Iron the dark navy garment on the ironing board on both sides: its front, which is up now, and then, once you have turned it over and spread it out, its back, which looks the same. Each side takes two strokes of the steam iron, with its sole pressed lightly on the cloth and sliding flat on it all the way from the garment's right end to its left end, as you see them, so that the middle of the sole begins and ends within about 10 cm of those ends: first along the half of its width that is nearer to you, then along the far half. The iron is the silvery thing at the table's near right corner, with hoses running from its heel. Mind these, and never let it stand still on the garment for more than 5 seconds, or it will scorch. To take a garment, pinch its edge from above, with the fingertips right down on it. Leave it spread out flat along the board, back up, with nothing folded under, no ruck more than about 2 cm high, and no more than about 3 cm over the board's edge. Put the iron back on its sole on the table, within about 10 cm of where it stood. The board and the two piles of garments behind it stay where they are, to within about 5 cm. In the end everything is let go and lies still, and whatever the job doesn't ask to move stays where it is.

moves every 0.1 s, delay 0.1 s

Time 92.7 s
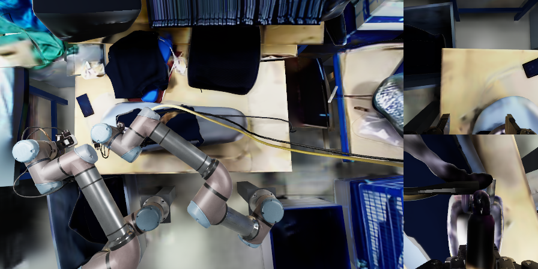C586 R400828270494600502468500405031 L352802252500600500498500600070

R500496501
R500498501
hold
hold
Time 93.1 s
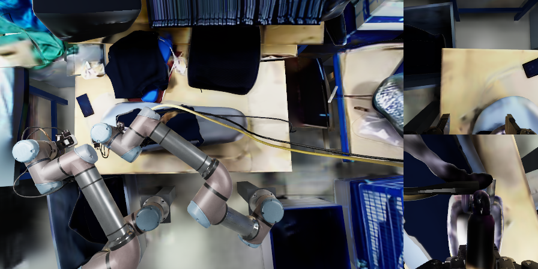C586 R400827270493600502468500405031 L352802252500600500498500600070

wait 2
R504499503
R514497512500500501490
R530495526
R551491540500501502490
R572489553500501503490
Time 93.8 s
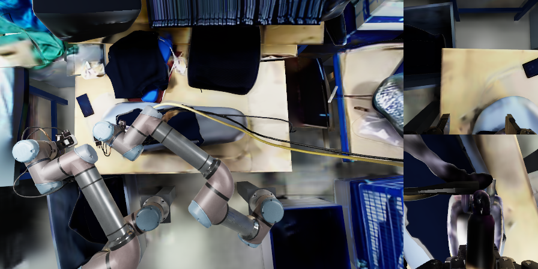C586 R403827273493600502468500405031 L352802252500600500498500600070

R594489560500501503490
R612490562501500503490
R592493547
R602496543501500503490
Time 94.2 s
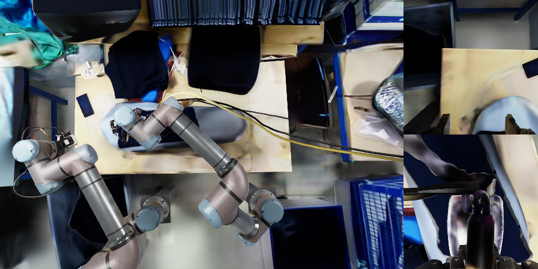C586 R423824287491600502468499405031 L352802252500600500498500600070

R610500536501500503490
R624504531501500503490
R601504522
R604508514501500503490
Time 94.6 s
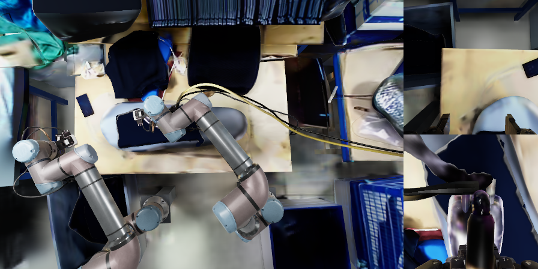C586 R449824296488599503468499405031 L352802252500600500498500600070

R602511506501500503490
R603514500502500503490
R597516495502500502490
R583515492
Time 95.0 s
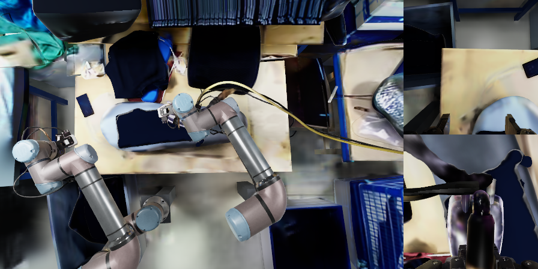C586 R474826299486599504468499405031 L352802252500600500498500600070

R562513491
R540509493
R523506495
R511503497
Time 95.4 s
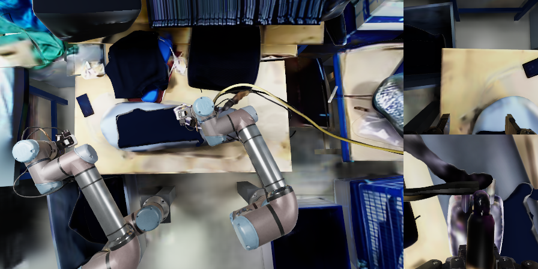C586 R490829297485599505468500405031 L352802252500600500498500600070

R505502498
R502501499
hold
hold
